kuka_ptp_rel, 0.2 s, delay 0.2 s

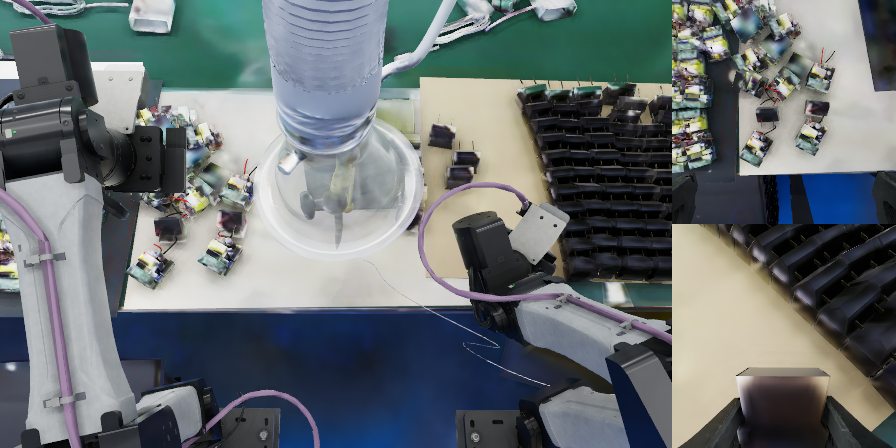R joints 24 75 19 0 42 45, 273 -233 51, 65 -45 -62, -57 -82 0, 40. L joints 13 74 90 -80 6 12, 268 274 293, 45 0 -89, -1 -100 0, 90. Camera -86 44 909, 41 0 -91, 1 -100 0

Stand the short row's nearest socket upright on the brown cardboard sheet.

R: PTP_REL {A1 -4.16, A2 3.81, A3 7.70, A4 -10.46, A5 -7.76, A6 -5.44}
R: GRIP(29.8)
